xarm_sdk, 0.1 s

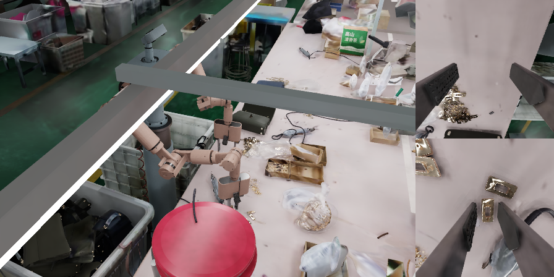R 548 -295 14, 0 1 -100, -78 -63 0, 29. L 399 73 61, 0 0 -100, -100 -4 0, 82. Camera 872 -1534 1286, -28 78 -56, 94 34 0
right.set_servo_cartesian([548.0, -295.5, 14.4, 180.0, 0.4, -50.8])
right.set_gripper_position(305)
left.set_servo_cartesian([399.1, 73.0, 61.3, 179.9, -0.1, -87.9])
left.set_gripper_position(847)

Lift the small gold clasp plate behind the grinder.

right.set_servo_cartesian([548.0, -295.5, 14.3, 179.9, 0.5, -50.8])
right.set_gripper_position(267)
left.set_servo_cartesian([399.1, 72.9, 61.3, 180.0, -0.1, -87.8])
left.set_gripper_position(798)
